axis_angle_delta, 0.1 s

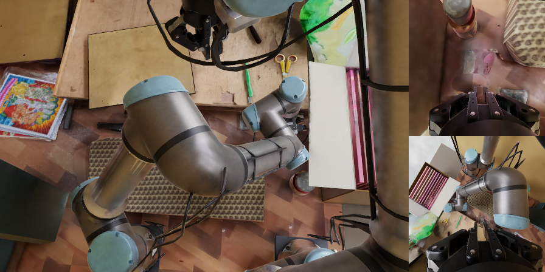R 368 31 574, -1 0 -100, -52 85 0, 18. L 479 -219 -54, 1 -11 -99, -11 99 -11, 20. Camera 80 3 976, 31 7 -95, 8 -100 -4

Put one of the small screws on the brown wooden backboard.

right position: 0.0 0.0 0.0; gripper: 1.8
left position: 0.0 -0.2 -0.4; rotation: -0.35 0.55 0.76 0.2
